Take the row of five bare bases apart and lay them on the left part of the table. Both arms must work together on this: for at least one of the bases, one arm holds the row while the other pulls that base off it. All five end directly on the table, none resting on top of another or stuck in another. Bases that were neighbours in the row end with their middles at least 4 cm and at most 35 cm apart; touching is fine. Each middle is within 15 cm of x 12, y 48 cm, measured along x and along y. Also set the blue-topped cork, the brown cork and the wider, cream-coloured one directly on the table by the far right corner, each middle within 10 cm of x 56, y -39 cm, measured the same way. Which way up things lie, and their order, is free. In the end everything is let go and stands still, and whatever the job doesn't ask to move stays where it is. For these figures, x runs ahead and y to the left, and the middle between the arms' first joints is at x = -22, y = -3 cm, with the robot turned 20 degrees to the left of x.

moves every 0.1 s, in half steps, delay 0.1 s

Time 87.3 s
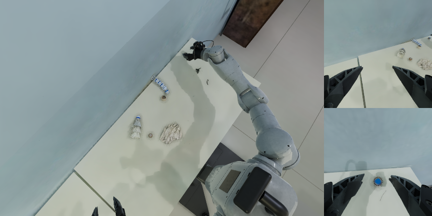C575 R541745420445562556571500570069e613694315 L436701198462559572588500547079e526692118

hold
R490498495501496499500e500500500
R464492482503486500500e496498501
R428484458506472500500e488494505
R395476434507456499500e483492508
R376472408506444497500e474486510
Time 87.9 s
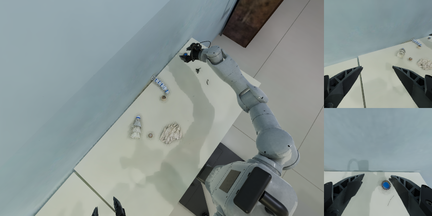C575 R530743412435560547557498582069e611693315 L436701198462559572588500547079e526692118

R370472386507436496500e471484510
R375478363507428493500e470482512
R392490346506424486500e467480512
R421498342505422482500e467478512
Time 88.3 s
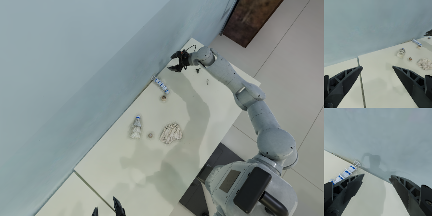C575 R507740386424564513511493599069e606689318 L436701198462559572588500547079e526692118

R449506343505424479500e470476512
R478514356505428476500e474476510
R503518371505434473500e476476509
R519516397504444472500e477478508
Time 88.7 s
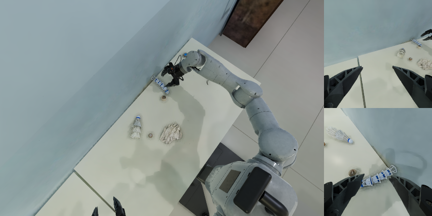C575 R502743356438576478460494591069e601685320 L436701198462559572588500547079e526692118

R527514420504454475500e480482505
R523510446504466480500e484486504
R515506467503478489500e491492503
R503500486502490496500e496496501
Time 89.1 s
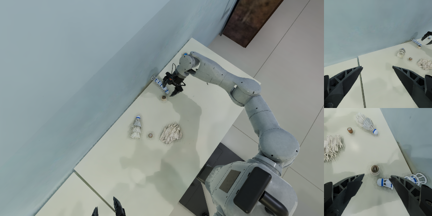C575 R508746344457584466438500578069e598682321 L436701198462559572588500547079e526692118

R499498496
R496500498
R497502497
R497500497
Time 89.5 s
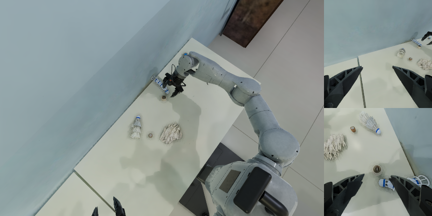C575 R508745344458584465437500578069e597682321 L436701198462559572588500547079e526692118

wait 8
R495510494500496500500
R489520491500490500500
R482534487500484500492
R478538485500482500492
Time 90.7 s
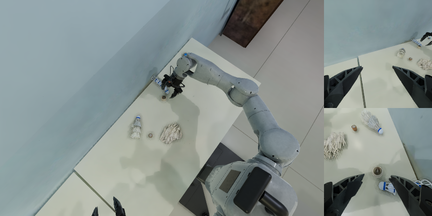C575 R505749342460584463431499573067e593683319 L436701198462559572588500547079e526692118

R477542481499484499492
R478544482499486499500
R484536485500492500500
R488528487
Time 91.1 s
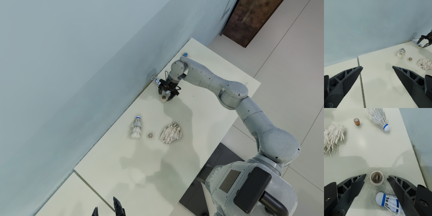C575 R501757338464584459424500565060e583683317 L436701198462559572588500547079e526692118

R496516496500500500460e492494500
R501510499499500499460e496492501
R504502507501500499472
R501500504500502500487
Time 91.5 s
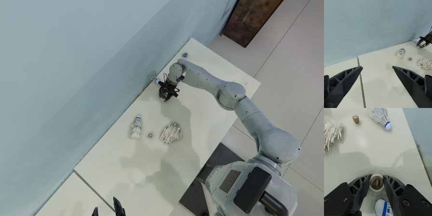C575 R500759338464584458424500565032e581683316 L436701198462559572588500547079e526692118

R500500500500502500487
R501500501500500500487
R501484501
R503468503
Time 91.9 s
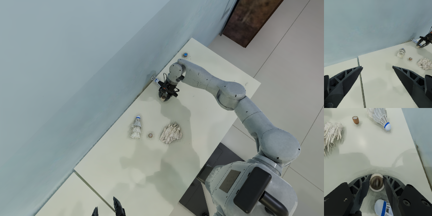C575 R500758337465584458424500565032e582682317 L436701198462559572588500547079e526692118

R501446504
R500436506
R498440504
R498450504
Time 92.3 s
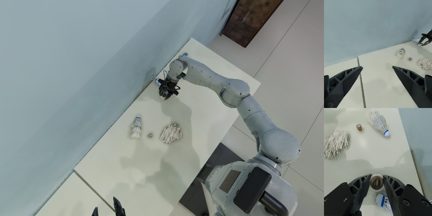C575 R500748337465584458424500565032e585680319 L436701198462559572588500547079e526692118

R500472503
R500488503e507486507
Re505490506
R504500507
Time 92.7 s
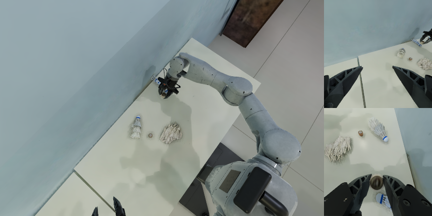C575 R500744337465584458424500565032e586678320 L436701198462559572588500547079e526692118

R503500506
R501500504
R503500503
R503500503
R503500503
R503500503
R501500504
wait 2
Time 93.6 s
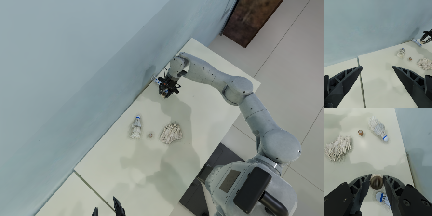C575 R500744338465584458424500565032e587677320 L436701198462559572588500547079e526692118

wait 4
R498500507499508501490e506502500
R495500532496526507490e518508502
R497502573492550512490e537514504
R514506621490574515490e552518506
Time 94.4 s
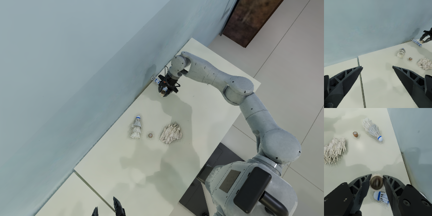C575 R498743348449579467443498582032e592679321 L436701198462559572588500547079e526692118

R545510663490592512490e565520505
R589518696491602508490e575518504
R636524707491606503490e579516500
R684530703493606493490e581510499
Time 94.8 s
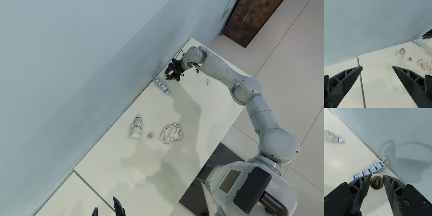C575 R512745382434575501502501600032e603681321 L436701198462559572588500547079e526692118

R713528679495600488490e578504496
R723524642495588486490e574500494
R707520602493572484490e560496494
R665512565493552487490e544494494
